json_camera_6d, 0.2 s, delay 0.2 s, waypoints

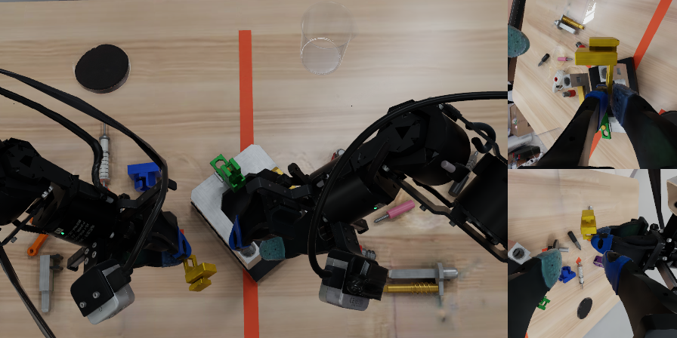R -4 77 572, -72 49 50, -67 -28 -69, 36. L -75 90 618, 71 40 58, -69 54 48, 3. Camera 816, 0 -30 -95
{"right": {"position": [-0.004, 0.077, 0.572], "rotation": [0.199, 0.827, -0.525, -0.667, -0.278, -0.691], "gripper": 0.036}, "left": {"position": [-0.075, 0.090, 0.618], "rotation": [0.117, 0.744, -0.658, -0.692, 0.536, 0.484], "gripper": 0.003}}

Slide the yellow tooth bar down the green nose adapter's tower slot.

{"right": {"position": [-0.007, 0.075, 0.572], "rotation": [0.222, 0.832, -0.509, -0.674, -0.246, -0.697], "gripper": 0.035}, "left": {"position": [-0.069, 0.086, 0.616], "rotation": [0.088, 0.758, -0.646, -0.697, 0.510, 0.504], "gripper": 0.000}}
